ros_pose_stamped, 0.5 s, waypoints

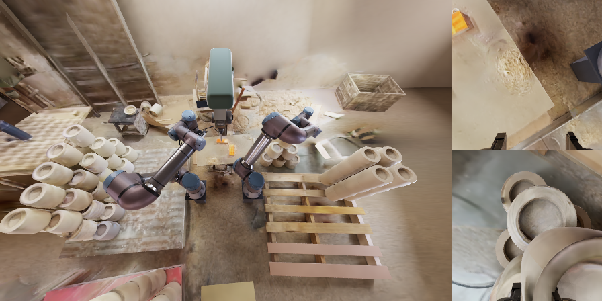R 511 -674 397, 0 0 -100, -50 87 0, 29. L 274 201 597, 0 0 -100, -88 48 0, 61. Camera -340 -8 1534, 51 -1 -86, -1 -100 0
right_pose: {position: {x: 0.5105, y: -0.6743, z: 0.3968}, orientation: {x: -0.259, y: 0.966, z: 0.002, w: 0.002}}
right_gripper: {position: 0.0286}
left_pose: {position: {x: 0.2737, y: 0.2007, z: 0.5966}, orientation: {x: -0.511, y: 0.860, z: 0.001, w: 0.000}}
left_gripper: {position: 0.0605}

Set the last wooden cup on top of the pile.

right_pose: {position: {x: 0.5105, y: -0.6743, z: 0.4148}, orientation: {x: -0.266, y: 0.964, z: -0.001, w: 0.001}}
right_gripper: {position: 0.0602}
left_pose: {position: {x: 0.2739, y: 0.2010, z: 0.5972}, orientation: {x: -0.511, y: 0.859, z: 0.000, w: -0.001}}
left_gripper: {position: 0.0600}
